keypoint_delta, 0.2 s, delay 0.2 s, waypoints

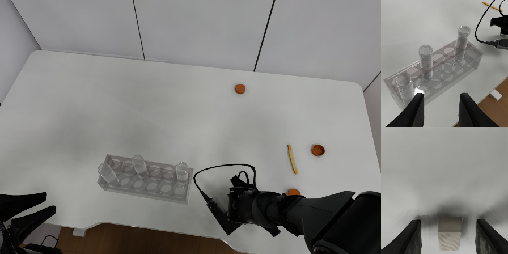R 179 734 181, 36 91 23, -55 1 84, 41. L -254 476 116, 65 51 56, 66 -2 -75, 25. Camera 749, 0 87 50, 100 0 0

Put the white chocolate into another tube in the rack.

R500500500485500521515500476 L500500500503500497497500503
